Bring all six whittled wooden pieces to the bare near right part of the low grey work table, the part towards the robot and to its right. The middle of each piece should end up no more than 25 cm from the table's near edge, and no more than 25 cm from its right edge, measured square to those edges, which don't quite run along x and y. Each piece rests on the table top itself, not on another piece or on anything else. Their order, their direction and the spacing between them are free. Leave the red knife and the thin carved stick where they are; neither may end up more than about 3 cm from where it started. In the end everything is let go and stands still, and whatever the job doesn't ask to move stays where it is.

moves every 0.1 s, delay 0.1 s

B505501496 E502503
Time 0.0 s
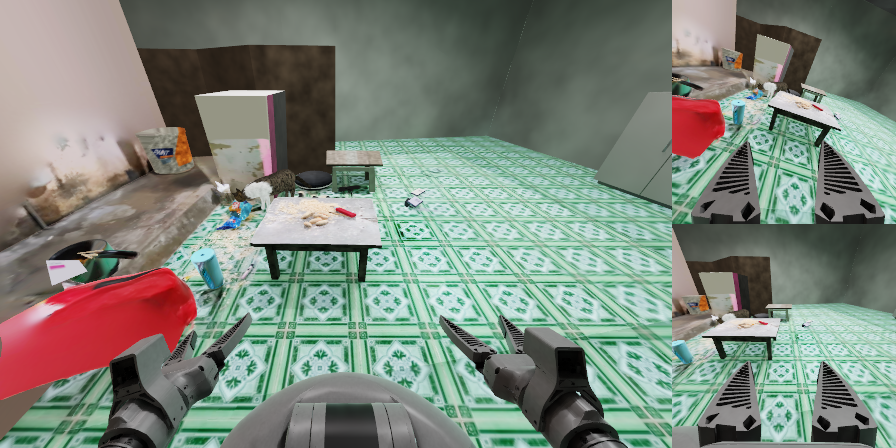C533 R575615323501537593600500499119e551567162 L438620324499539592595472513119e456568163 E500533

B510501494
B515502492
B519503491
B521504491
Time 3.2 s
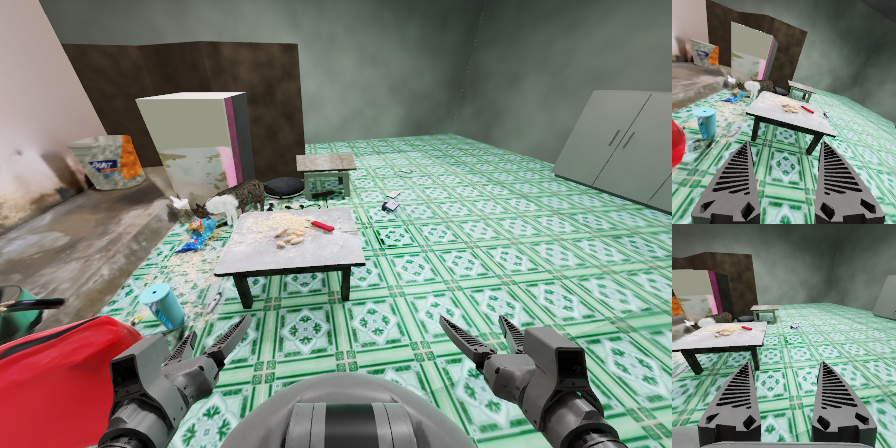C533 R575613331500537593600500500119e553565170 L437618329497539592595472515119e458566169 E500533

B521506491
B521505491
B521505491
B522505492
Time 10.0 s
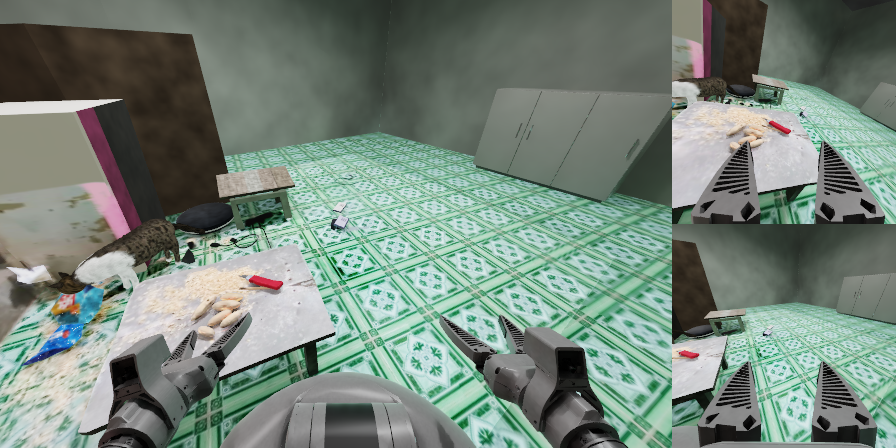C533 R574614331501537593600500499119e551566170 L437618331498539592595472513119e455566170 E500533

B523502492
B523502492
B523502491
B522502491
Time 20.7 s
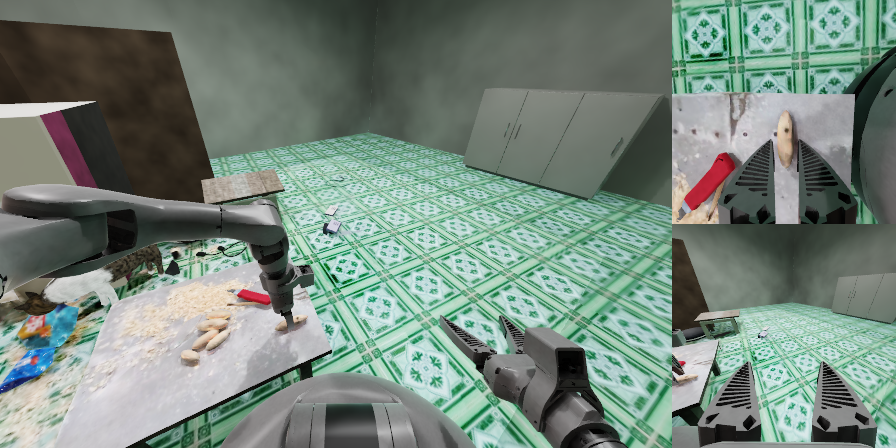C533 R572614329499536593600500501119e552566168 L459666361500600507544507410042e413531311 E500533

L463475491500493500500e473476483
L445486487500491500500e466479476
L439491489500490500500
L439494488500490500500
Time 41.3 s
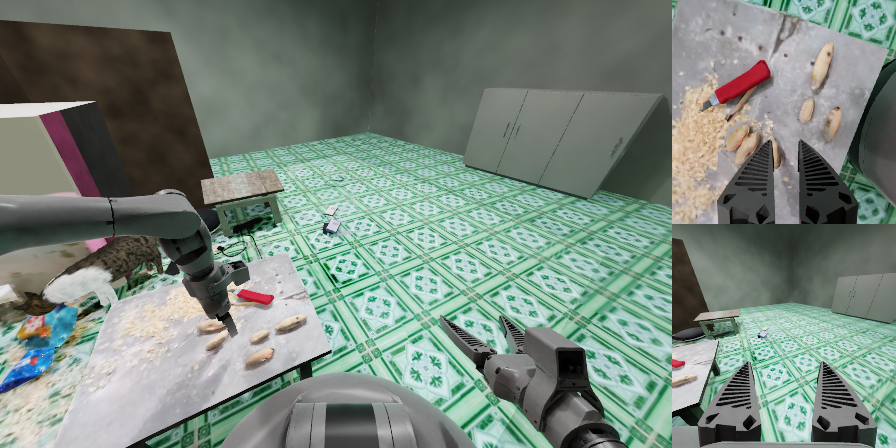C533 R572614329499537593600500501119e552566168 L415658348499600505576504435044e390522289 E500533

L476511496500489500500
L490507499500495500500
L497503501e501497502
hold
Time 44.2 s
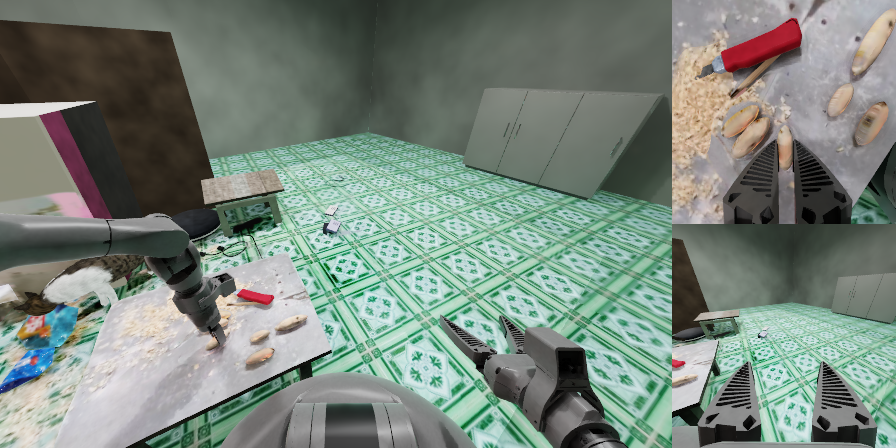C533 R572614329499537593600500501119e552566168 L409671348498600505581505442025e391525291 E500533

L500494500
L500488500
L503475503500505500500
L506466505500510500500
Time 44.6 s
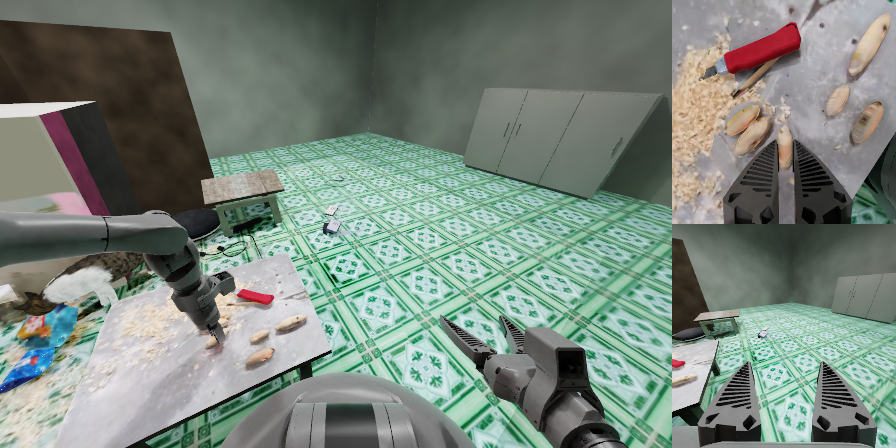C533 R572614329499537593600500501119e552566168 L409668347498600505581504441025e391524291 E500533

L522471519501517501500
L539480530502522501500
L548496533502525501500
L547507533502525501500
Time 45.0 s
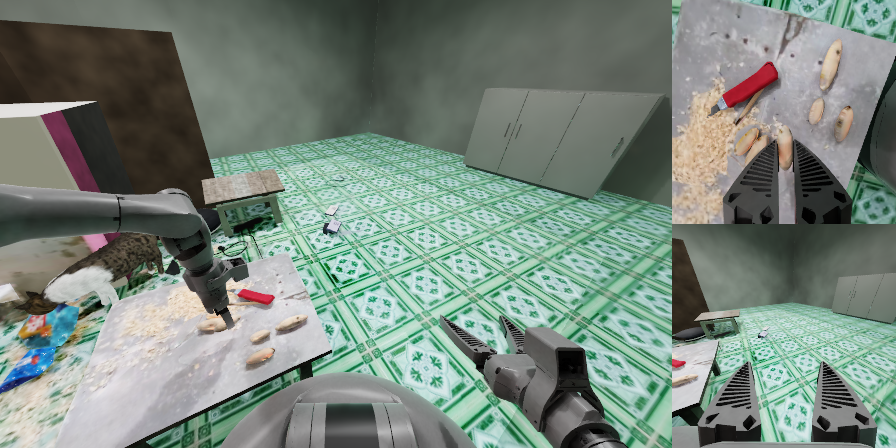C533 R572614329499537593600500501119e552566168 L422659357499600507560506421025e396519296 E500533

L532519522501518501500
L518528511500512501500
L506526502500506501500
L502519499
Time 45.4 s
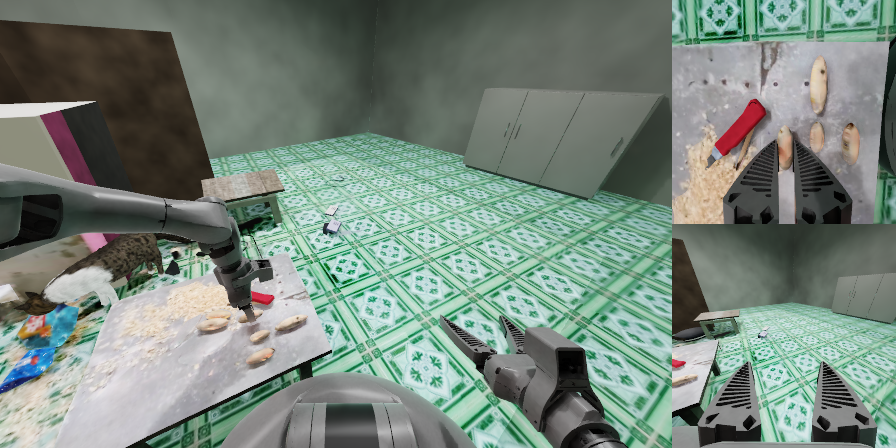C533 R572614329499537593600500501119e552566168 L430666363499600508545508411025e404521304 E500533

L499512500
L499507501
L499503502500500500516
L499502503500500500516
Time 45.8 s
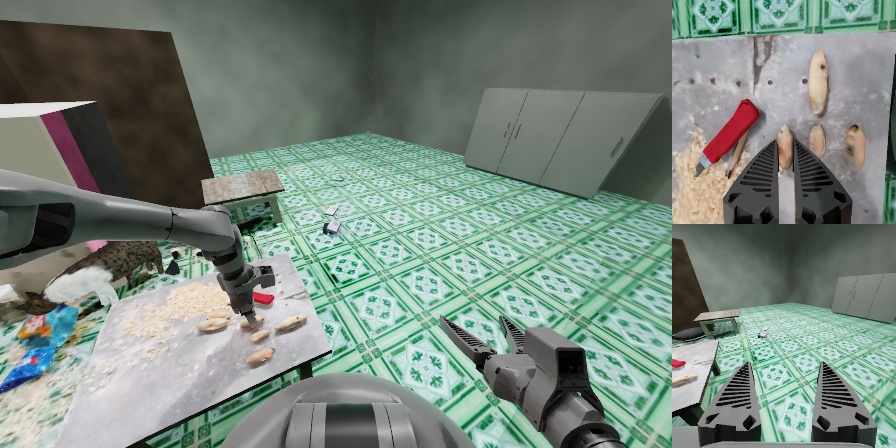C533 R572614329499537593600500501119e552566168 L431670362499600508545507411028e405524305 E500533

L500501502500501500511
hold
hold
hold
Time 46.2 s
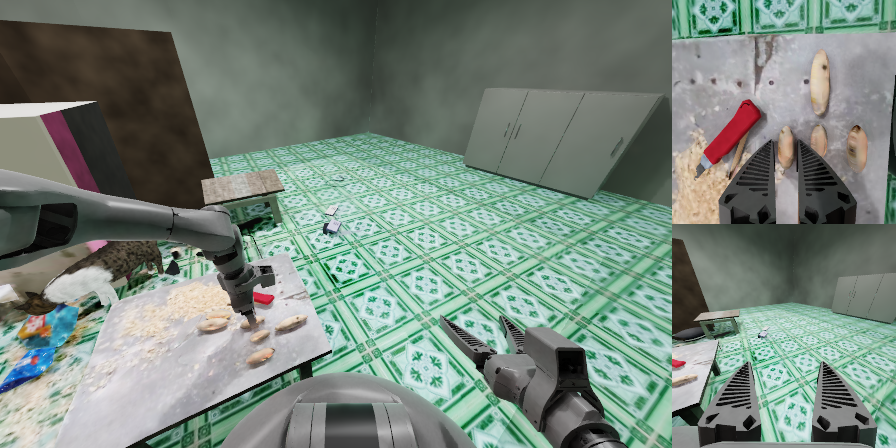C533 R572614329499537593600500501119e552566168 L431670363499600508545507411040e405524306 E500533

hold
L499494500
L500487500
L492474500500500501505
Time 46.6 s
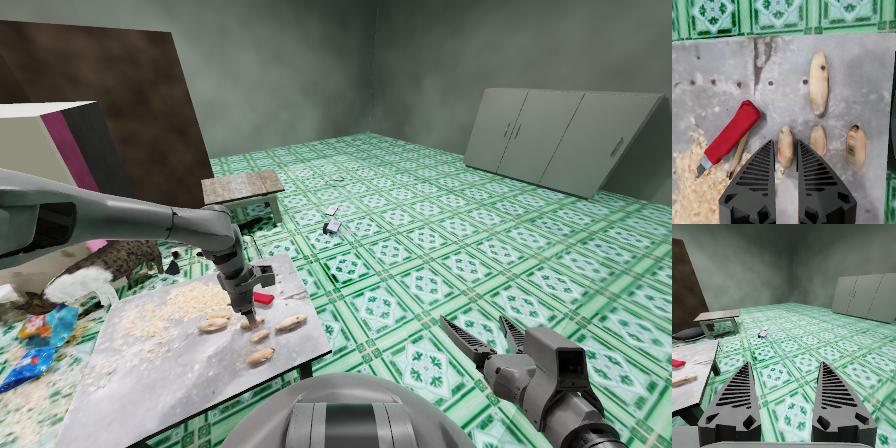C533 R572614329499537593600500501119e552566168 L431669363499600508544507410040e405523305 E500533

L484465498500500501505
L463472497501501501500
L445483494502501501500
L440491493502501501500e469499467
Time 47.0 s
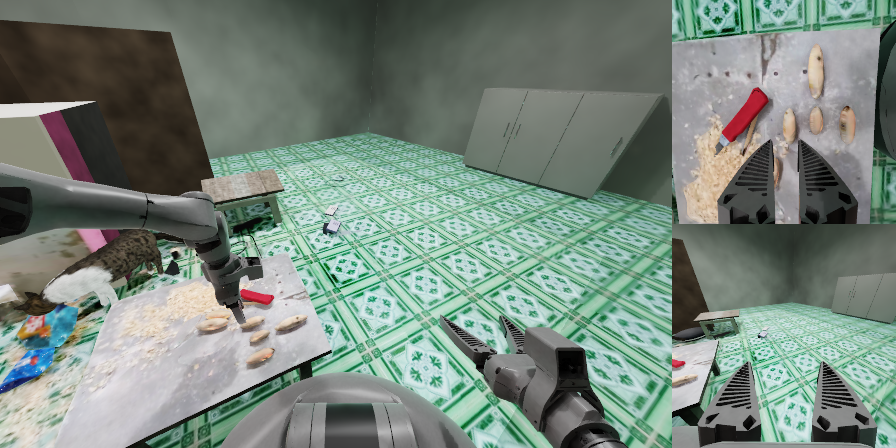C533 R572614329499537593600500501119e552566168 L420660360497600507542508410044e399517299 E500533

L440494494e472503468
L446501490500500500500
L451503492500501501500
L468505497
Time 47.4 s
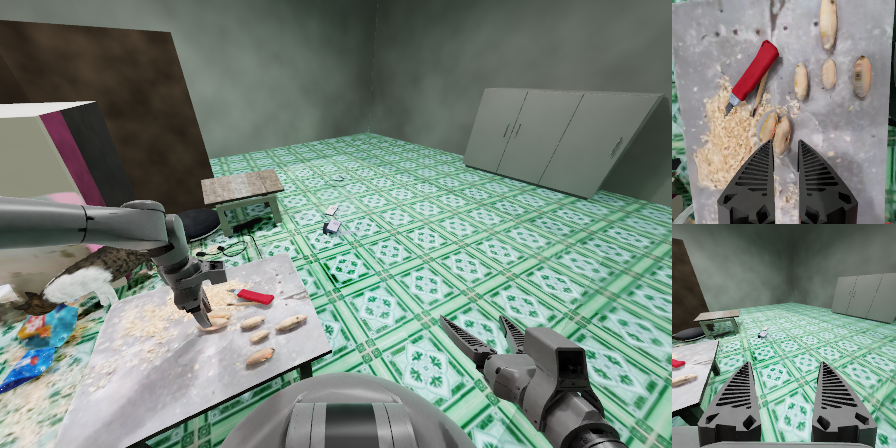C533 R572614329499537593600500501119e552566168 L395659356496600508539509408044e389517288 E500533

L481507499
L492505499
L497503498
hold
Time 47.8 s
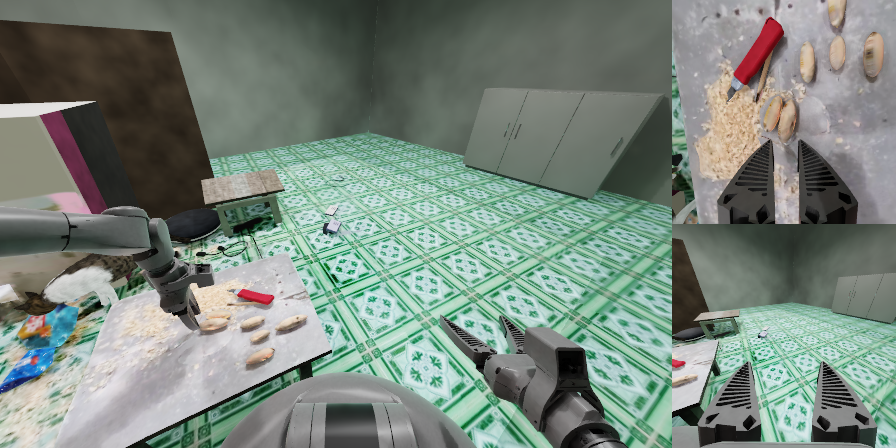C533 R572614329499537593600500501119e552566168 L390661356496600509539510409044e388519286 E500533

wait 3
L500507499
L500513499
L500514501
L501514501
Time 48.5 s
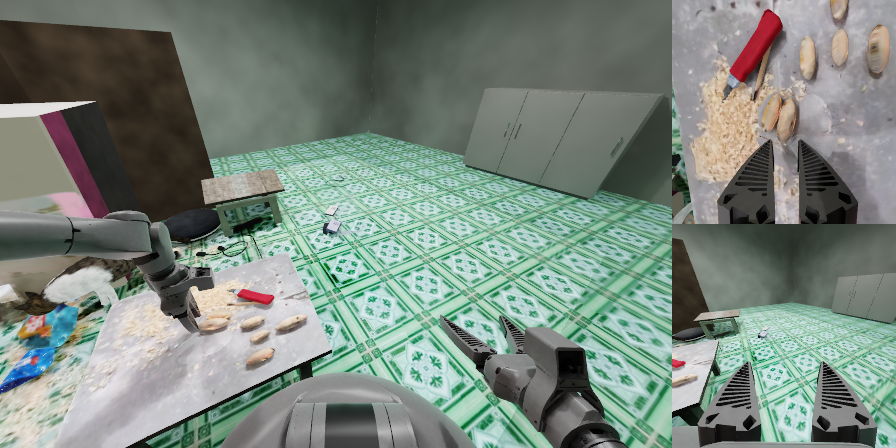C533 R572614329499537593600500501119e552566168 L389664356495600508539510408044e389520288 E500533

L501513501
L502513501
L502511502
L502510501
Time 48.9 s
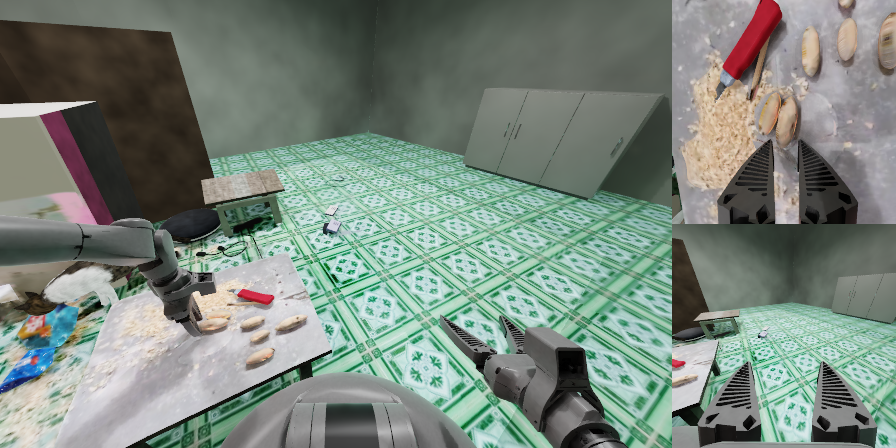C533 R572614329499537593600500501119e552566168 L389669356495600508539509408044e390522290 E500533

L501506501501500499495
L502503501501500499495
L501501501500499500492
L501500501500499500492
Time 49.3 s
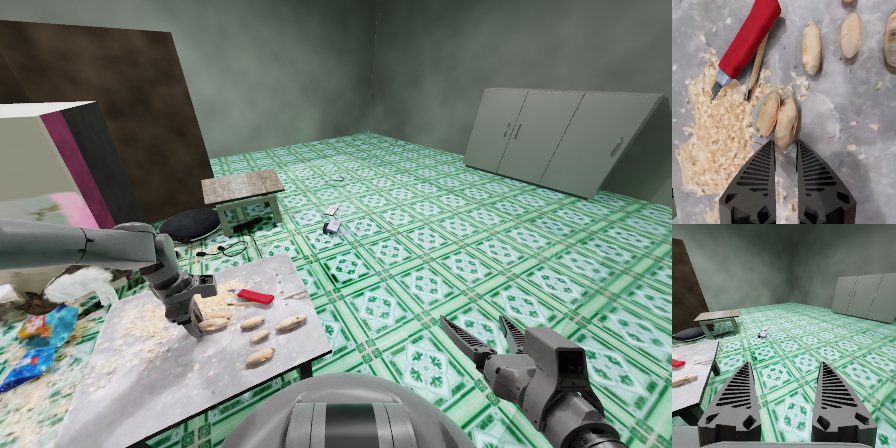C533 R572614329499537593600500501119e552566168 L389671356496600509539510408037e390524290 E500533

L500499501500499500492
L500500500500499500492
L500500500500499500492
L500499501500500500492
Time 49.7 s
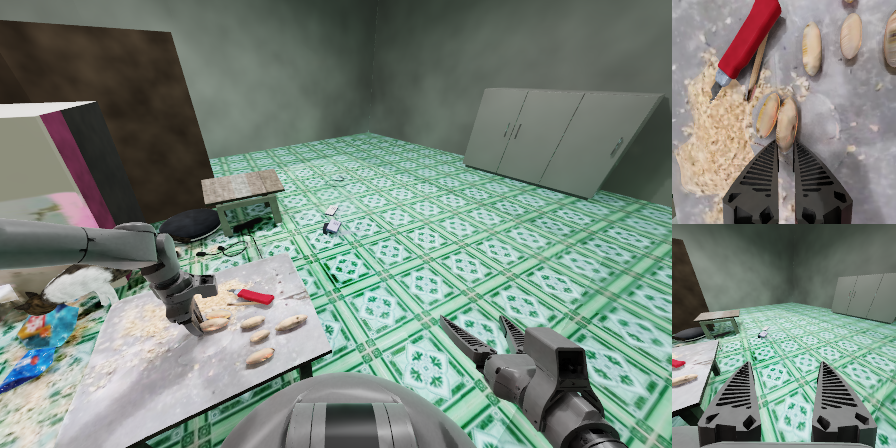C533 R572614329499537593600500501119e552566168 L390671356496600509539510408026e391524291 E500533

L500500501500500500495
L500500500500500500495
L501493500500500500506
L501486500
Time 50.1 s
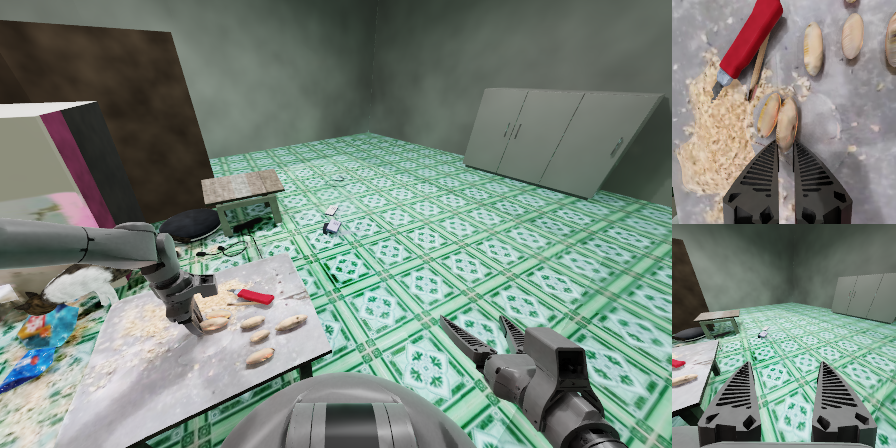C533 R572614329499537593600500501119e552566168 L390670356496600509539510409026e390522290 E500533

L506472502
L511463504501499500500
L532471511501496499500
L551483514501494499500
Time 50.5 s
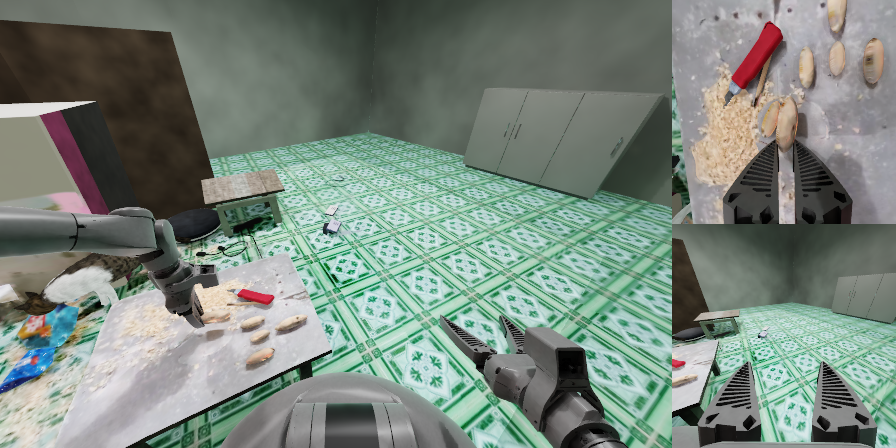C533 R572614329499537593600500501119e552566168 L396659358497600509543509410026e391518290 E500533

L562494514500495499500
L561502509499495499500
L562505509499495499500e522516526
L561506509499495499500e523519525
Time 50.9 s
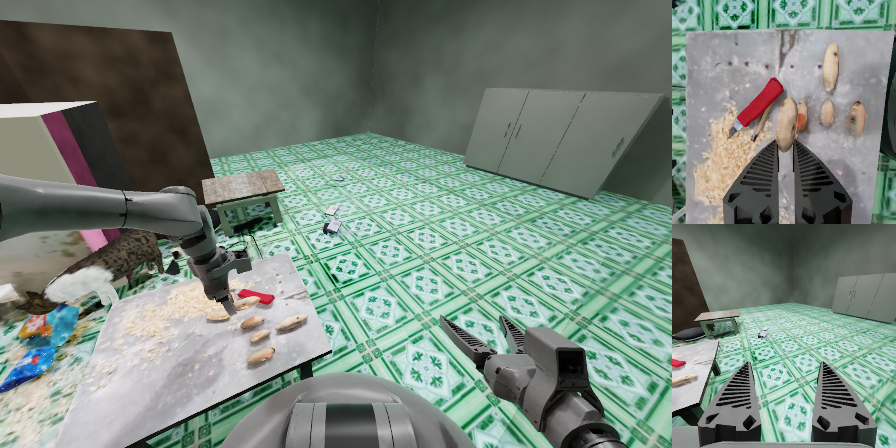C533 R572614329499537593600500501119e552566168 L423655367499599511551510414026e398519299 E500533

L557516502498494499500
L556518505499494500500
L539526503499497500500
L524534499
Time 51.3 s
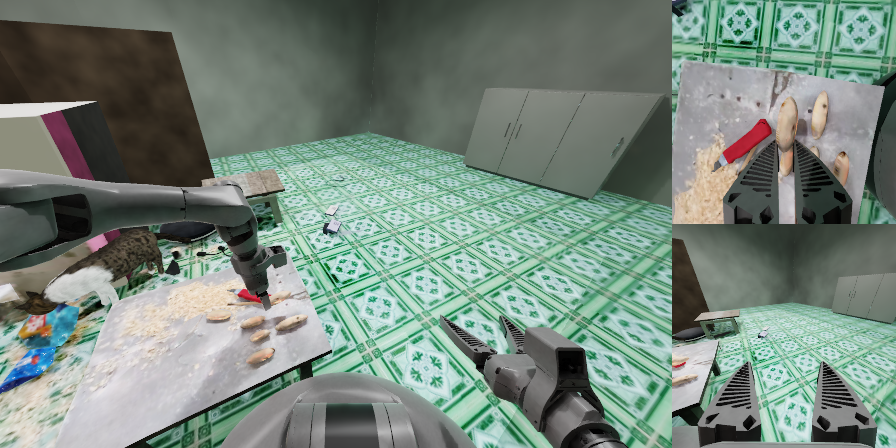C533 R572614329499537593600500501119e552566168 L444661370500599510557509419026e407526307 E500533

L512529499
L507521500
L501512500
L499507501
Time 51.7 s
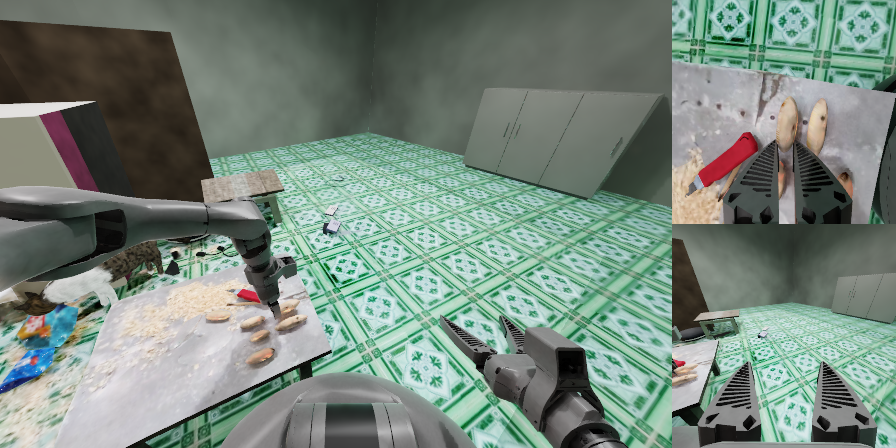C533 R572614329499537593600500501119e552566168 L447669369500600509558507419026e412532310 E500533

L498504502501500501516e505495503
L498503503501500501516e506494504
L502496507501500500511
L500500500 B500500500
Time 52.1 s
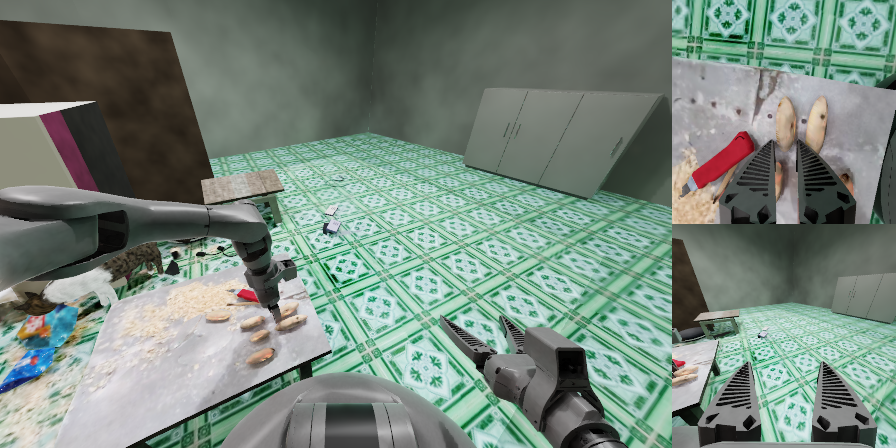C533 R572614329499537593600500501119e552566168 L447671368500600509558507419039e413532310 E500533

L500500500
L499501498
hold
hold
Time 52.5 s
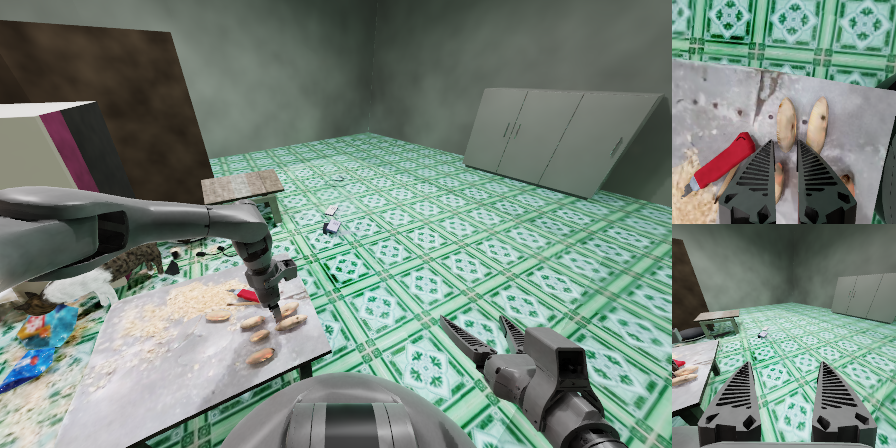C533 R572614329499537593600500501119e552566168 L447670368499600510558508419040e412531310 E500533

L499493500
L499485500
L490471500499504500508
L481461501500508501508
L456469505502514502505
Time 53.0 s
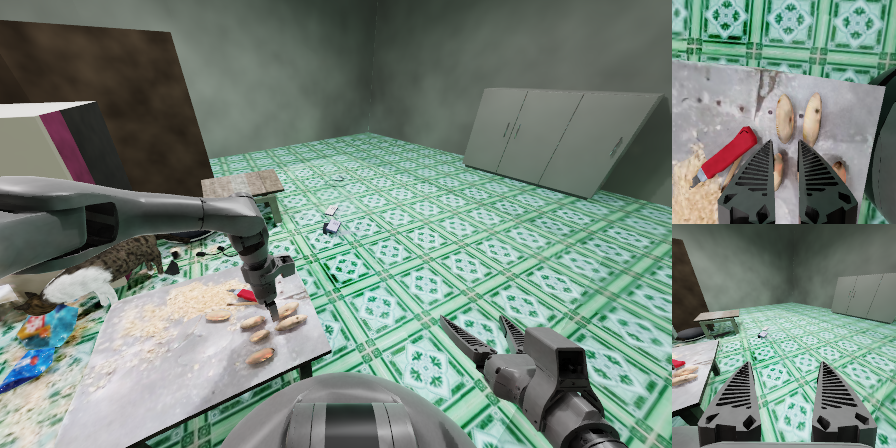C533 R572614329499537593600500501119e552566168 L443662366499600507553507416046e409526308 E500533

L440483506502519502500
L433490504501521502500
L436491505502521502500
L440495504502519501500
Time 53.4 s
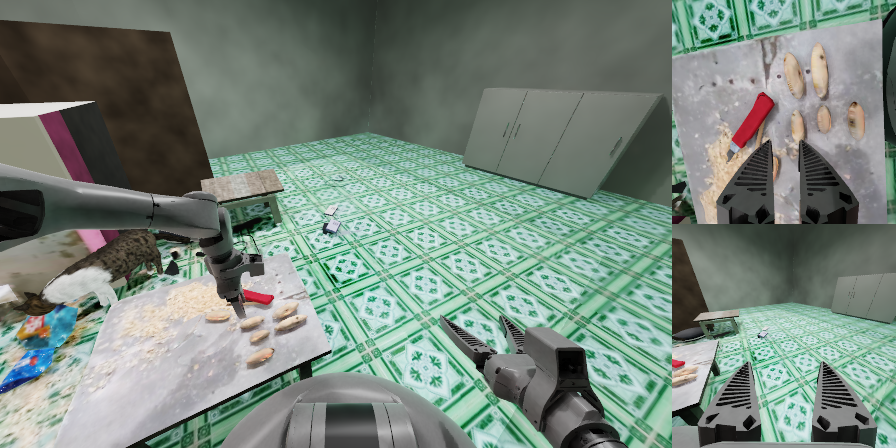C533 R572614329499537593600500501119e552566168 L416659366496600508526509404047e399519300 E500533

L444499504502517501500
L462504503501512501500e486508486
L478507501500508501500e492510492
L490509495499504500500
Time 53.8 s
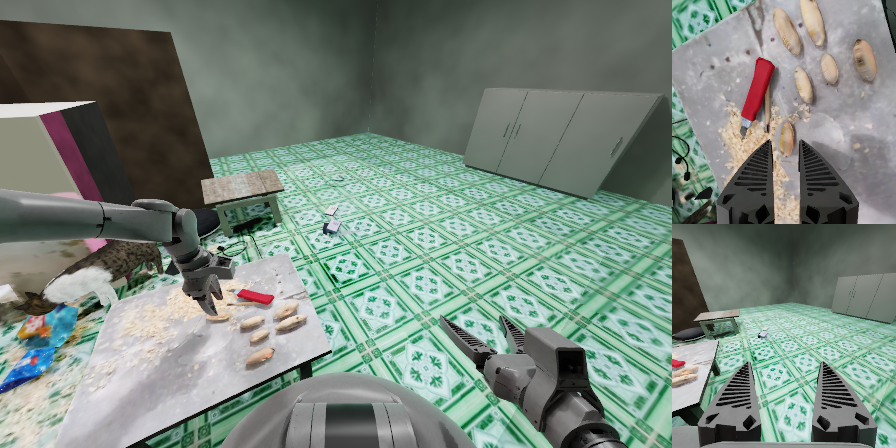C533 R572614329499537593600500501119e552566168 L400659368496599511509511401047e394519294 E500533

L496505496
hold
hold
hold
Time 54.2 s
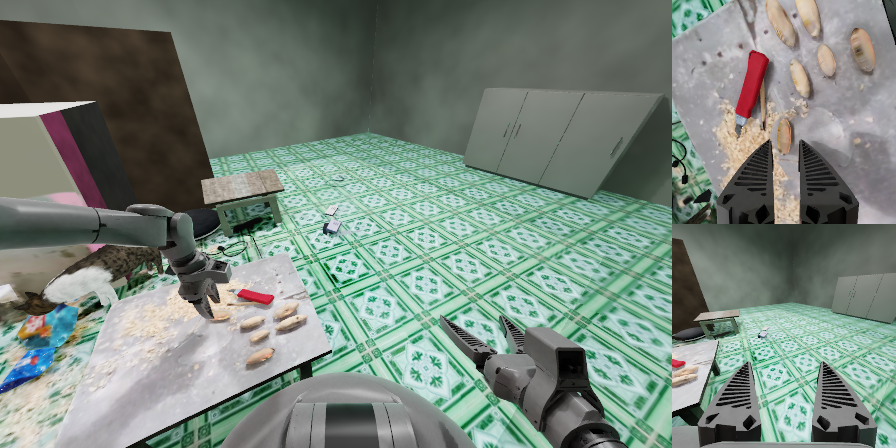C533 R572614329499537593600500501119e552566168 L399661366497599510507511401047e393520293 E500533

hold
L500506501
L500512502
L500514502
L502514501
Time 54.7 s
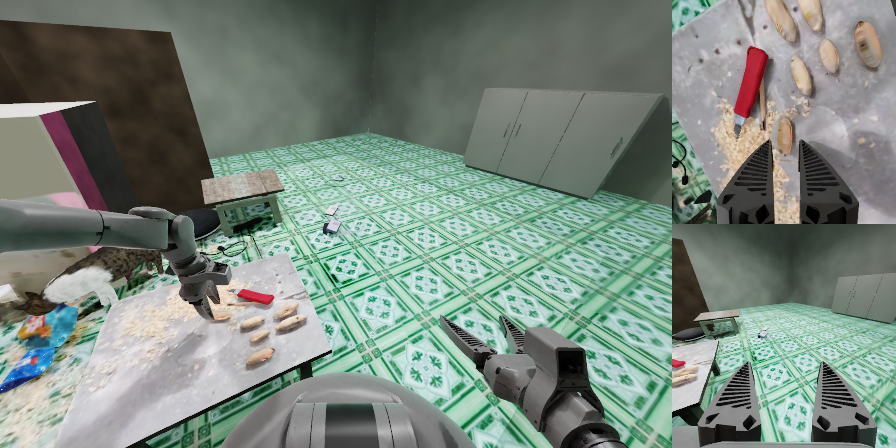C533 R572614329499537593600500501119e552566168 L398664367496599510506511401047e394522295 E500533

L502514501
L502514501
L502512500
L502510500
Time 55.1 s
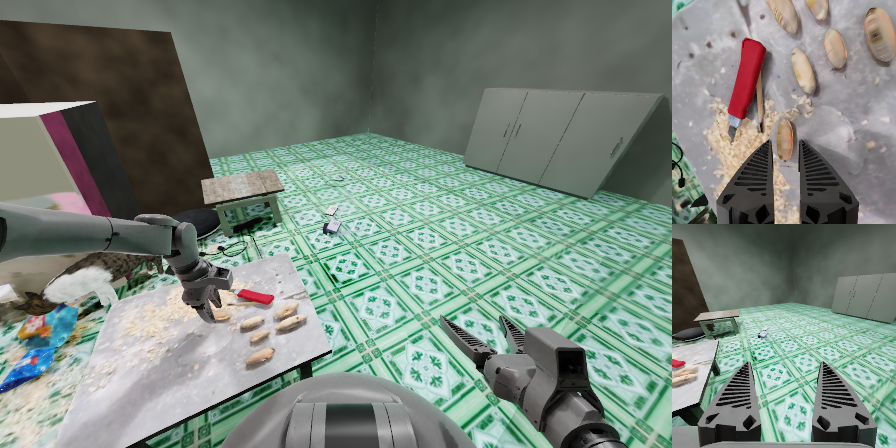C533 R572614329499537593600500501119e552566168 L397669367496599510506511401047e395525297 E500533

L503506501500500500495
L503503501500500500495
L502501501500500500492
L501500501500500500492
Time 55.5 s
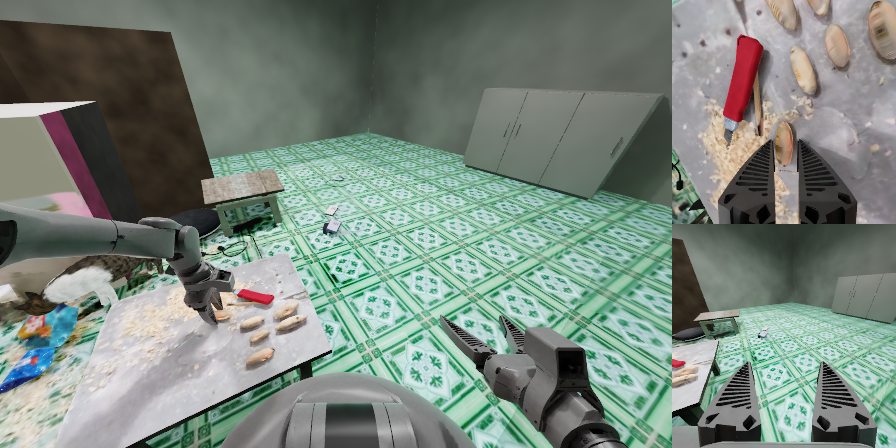C533 R572614329499537593600500501119e552566168 L398671367496599510506510401041e396526297 E500533

L501500500500500500492
L501500500500499499492
L501500500500499499492
L500500500501500500492
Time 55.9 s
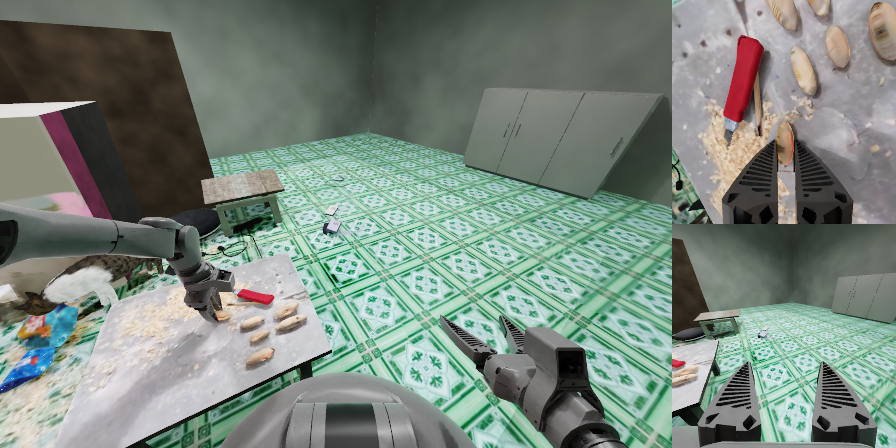C533 R572614329499537593600500501119e552566168 L398671367496599510506510401028e396526298 E500533

L501501500501500500492
L499500500500500500495
L499500500500500500495
L499493500500500500506
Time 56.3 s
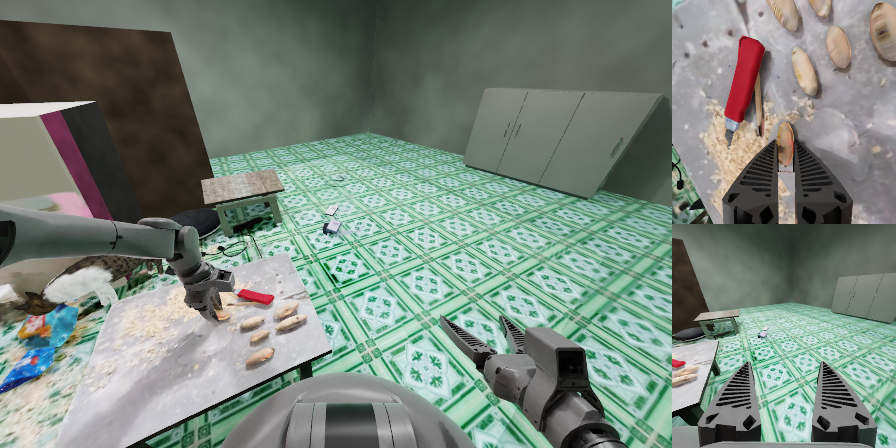C533 R572614329499537593600500501119e552566168 L398671368496599511506511401027e396525297 E500533

L500487499
L505473500
L509463498500499500500
L530469494500494499500
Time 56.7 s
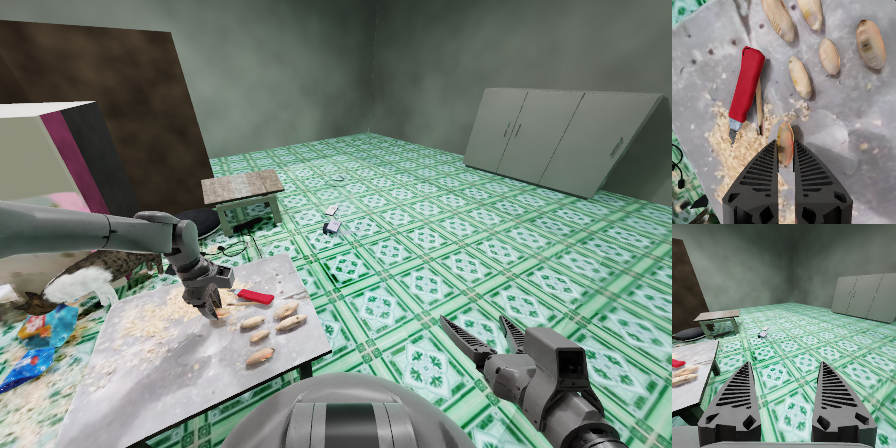C533 R572614329499537593600500501119e552566168 L400664366497599510506510401027e394522295 E500533

L548481488499490499500
L560492484499490498500
L560497483499490499500e507508509
L560501479498490499500e509514512
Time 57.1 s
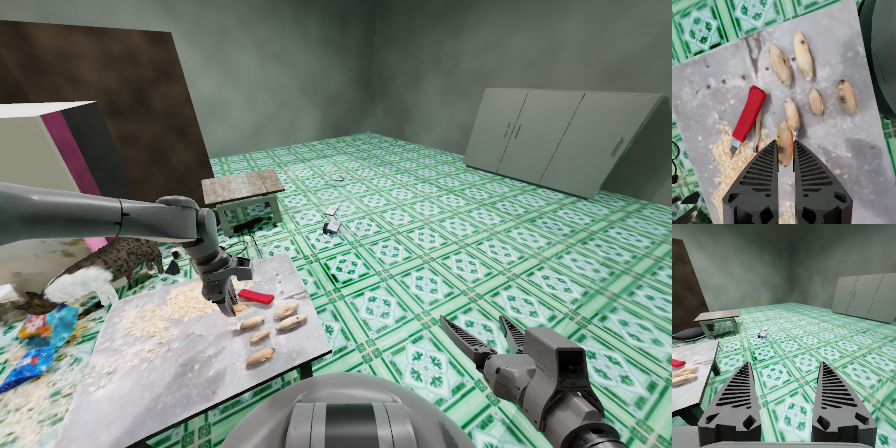C533 R572614329499537593600500501119e552566168 L420656363498600510520510402027e395518296 E500533

L559508471496489499500
L558507473497490499500
L558506475497490499500
L555511474496491499500
